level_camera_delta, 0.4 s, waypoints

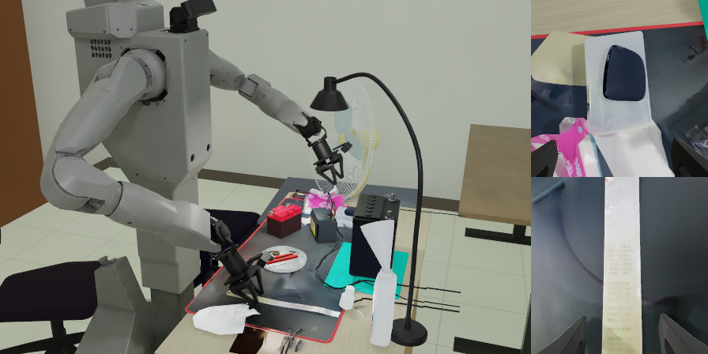R -23 883 1444, 56 82 -14, -33 6 -94, 48. L 259 730 1985, 48 84 -25, -45 -1 -89, 75. Camera 896, 0 34 94, 100 0 0

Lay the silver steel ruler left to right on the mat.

R501502500500500500484 L498502499500500500501
